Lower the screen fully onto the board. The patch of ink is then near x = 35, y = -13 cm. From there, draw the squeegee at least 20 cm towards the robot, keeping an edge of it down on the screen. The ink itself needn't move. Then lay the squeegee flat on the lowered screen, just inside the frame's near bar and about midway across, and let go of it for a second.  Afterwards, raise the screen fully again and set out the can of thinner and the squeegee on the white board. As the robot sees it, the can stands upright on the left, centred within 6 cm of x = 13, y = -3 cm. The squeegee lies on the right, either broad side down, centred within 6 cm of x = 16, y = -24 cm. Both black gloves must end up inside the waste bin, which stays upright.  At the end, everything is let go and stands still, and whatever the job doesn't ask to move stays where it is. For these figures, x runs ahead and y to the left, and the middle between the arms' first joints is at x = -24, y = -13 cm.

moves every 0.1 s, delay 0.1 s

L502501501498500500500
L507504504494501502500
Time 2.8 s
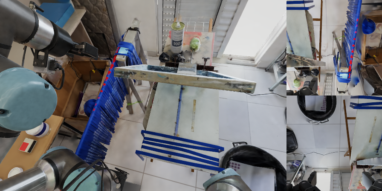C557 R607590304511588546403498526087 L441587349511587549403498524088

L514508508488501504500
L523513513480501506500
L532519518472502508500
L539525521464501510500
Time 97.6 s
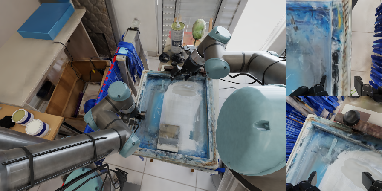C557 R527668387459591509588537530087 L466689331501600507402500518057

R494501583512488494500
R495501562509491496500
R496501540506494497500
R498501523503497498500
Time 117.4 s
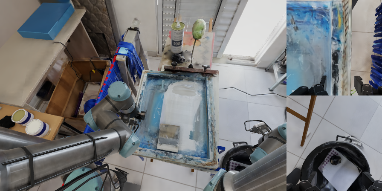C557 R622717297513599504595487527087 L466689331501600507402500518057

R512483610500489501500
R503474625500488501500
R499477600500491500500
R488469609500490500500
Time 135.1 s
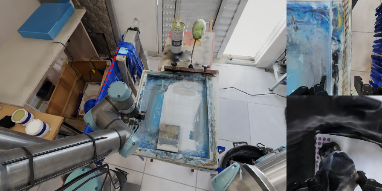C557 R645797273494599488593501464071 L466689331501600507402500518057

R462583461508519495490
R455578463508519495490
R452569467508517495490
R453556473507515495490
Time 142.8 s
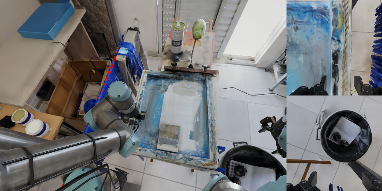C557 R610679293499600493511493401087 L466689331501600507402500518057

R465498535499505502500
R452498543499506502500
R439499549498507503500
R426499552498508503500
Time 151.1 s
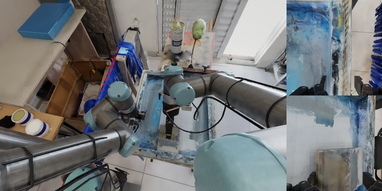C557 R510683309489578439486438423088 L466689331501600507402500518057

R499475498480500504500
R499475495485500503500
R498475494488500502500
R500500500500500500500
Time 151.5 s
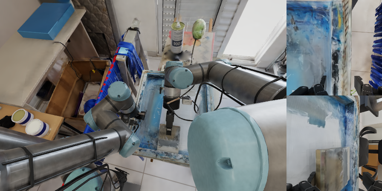C557 R510679308487570430487428431087 L466689331501600507402500518057

R500500500500500500500
R500504501
R500504500
R501502499
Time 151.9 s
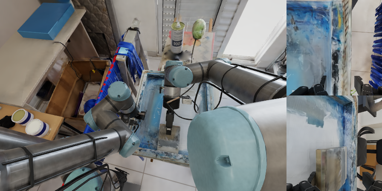C557 R510679308487570430487428431087 L466689331501600507402500518057

hold
hold
hold
hold
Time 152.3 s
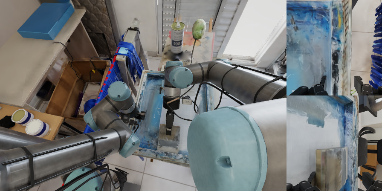C557 R510679308487570430487429431087 L466689331501600507402500518057

hold
R500496500498500500500
R499493500497500501500
R499488499495500501500
R498483501494500502500
R498481499494500502500
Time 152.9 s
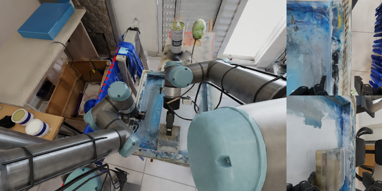C557 R510677307487568427488426434087 L466689331501600507402500518057

R498479498495500502500
R498483497497500501476
R498487497498500501476
R498492499500501500460
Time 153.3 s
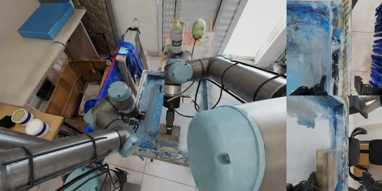C557 R510673305487564424488423437087 L466689331501600507402500518057

R498497501500501500460
R499502503501500500460
R499505504501500500468
R500507505501500500461
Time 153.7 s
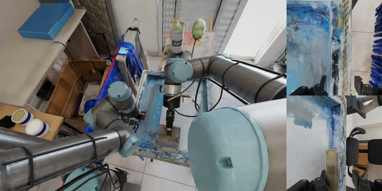C557 R509673305487564424488423437043 L466689331501600507402500518057

R500509505500500500467
R500507504500500500460
R500505504500500500467
R500503503500500501475
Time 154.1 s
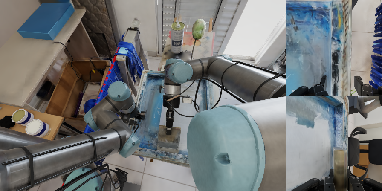C557 R510674306487564425488423437024 L466689331501600507402500518057

R500501503500500501475
R500496504500500501475
R501491505
R502486507
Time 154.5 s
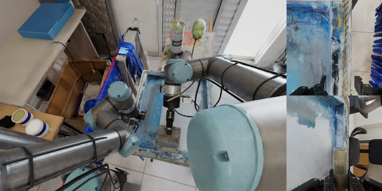C557 R510674306486564424489423437024 L466689331501600507402500518057

R502481508
R503478510
R503476511
R503475511
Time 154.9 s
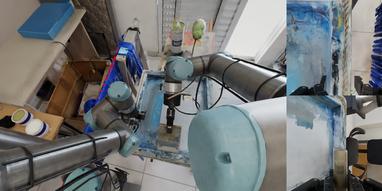C557 R510669307486563424489423438024 L466689331501600507402500518057

R504475512
R503479510
R502485508
R501490507
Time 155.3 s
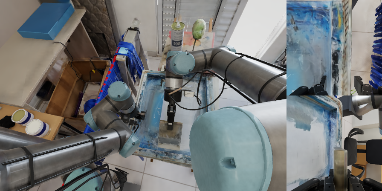C557 R511665309486563424489423438024 L466689331501600507402500518057

R501494505
R500497505
R500498504
R500498504
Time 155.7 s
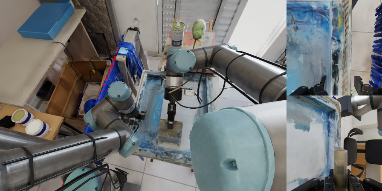C557 R511664309486563424489423438024 L466689331501600507402500518057

R500499504
R500499503
R500499502
hold
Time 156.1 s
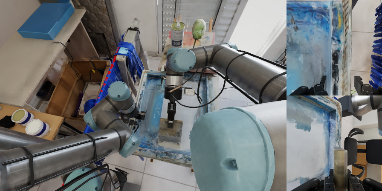C557 R511664310486564424489423437024 L466689331501600507402500518057

hold
hold
hold
hold
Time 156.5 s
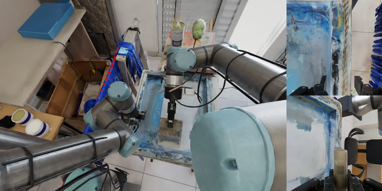C557 R511663310486564425489423437024 L466689331501600507402500518057

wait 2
R502500500500502500490
R510500502500506500490
R521500505499512500490
R536500507499519500490
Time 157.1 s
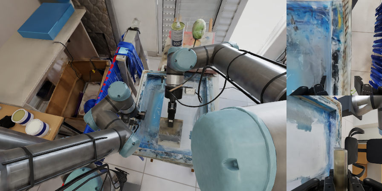C557 R513663311483564425486423437024 L466689331501600507402500518057

R550499510498527500490
R564499511498535501490
R576498511498542502490
R585498509498548502490
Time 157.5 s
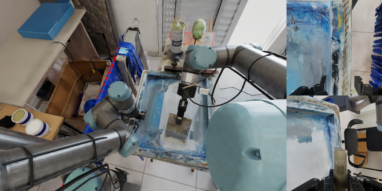C557 R525663314467564430473423442024 L466689331501600507402500518057

R592498506497552503490
R596498502497556503490
R598499498497558504490
R597499493497560504490
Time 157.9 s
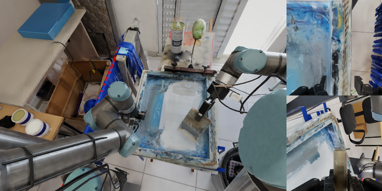C557 R547662316438561451453421460024 L466689331501600507402500518057

R595500489498560505490
R592500485498560505490
R586500482498558505490
R580501481499555505490
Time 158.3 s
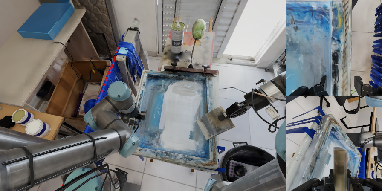C557 R573662313419558491443418492024 L466689331501600507402500518057

R572501480499550505490
R563502480500545505490
R553502482500539505490
R542502484500531504490
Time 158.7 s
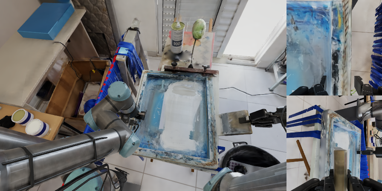C557 R588662310419555519446417512024 L466689331501600507402500518057

R530501488500523503490
R518501492500515502490
R510501495500508501490
R504501497500504501490
